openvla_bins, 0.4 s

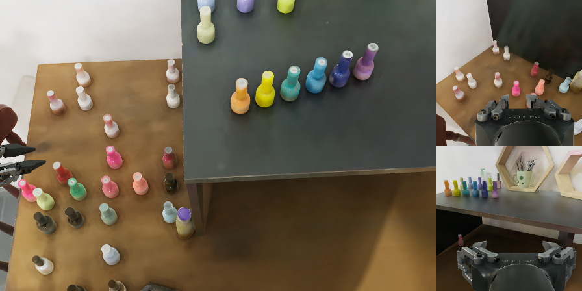R 445 118 714, -40 -64 65, 91 -38 18, 102. L -326 19 879, 55 -12 83, 66 67 -35, 32. Camera 986, 0 -46 -89

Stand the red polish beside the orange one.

128 128 128 128 128 128 255 103 150 178 129 128 126 81
